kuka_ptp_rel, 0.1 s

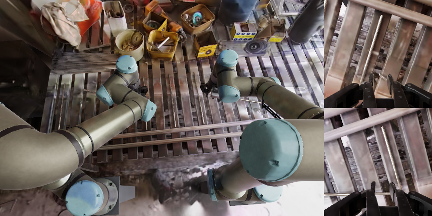R joints 85 -83 125 -133 -91 12, 452 -235 70, 0 0 -100, 28 96 0, 31. L joints 53 -80 122 -132 -90 -55, 450 156 74, 0 0 -100, -31 95 0, 30. Camera 13 50 976, 39 -3 -92, -7 -100 0

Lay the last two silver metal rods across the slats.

R: GRIP(31.0)
L: PTP_REL {A1 1.18, A2 0.23, A3 -0.17, A4 -0.06, A5 0.01, A6 -2.46}
L: GRIP(30.7)
